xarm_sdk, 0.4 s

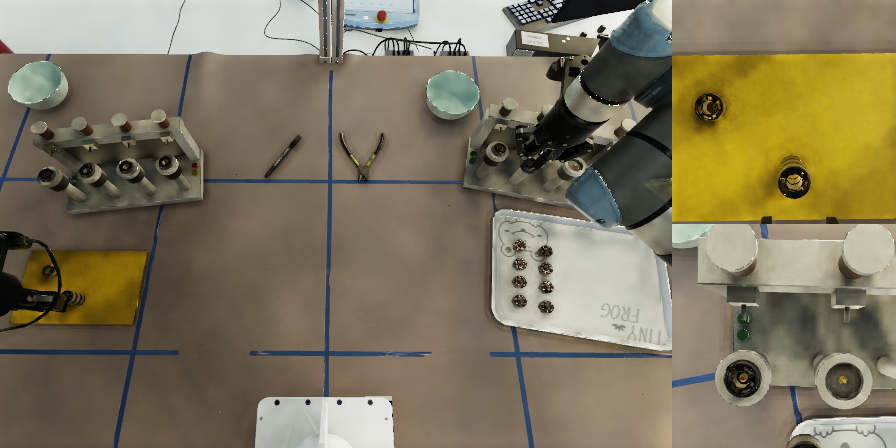R 552 -404 178, 0 0 -100, -20 -98 0, 25. L 291 528 84, 0 0 -100, -2 -100 0, 39. Camera 186 -21 802, 35 0 -93, 0 -100 0
right.set_servo_cartesian([551.9, -403.7, 177.6, 179.8, 0.0, -11.5])
right.set_gripper_position(243)
left.set_servo_cartesian([290.8, 527.7, 84.2, 180.0, -0.1, -1.2])
left.set_gripper_position(376)

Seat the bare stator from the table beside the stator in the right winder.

right.set_servo_cartesian([586.1, -445.0, 162.8, 180.1, 0.3, -12.6])
right.set_gripper_position(4)
left.set_servo_cartesian([290.7, 527.8, 84.1, 180.1, 0.0, -1.2])
left.set_gripper_position(379)
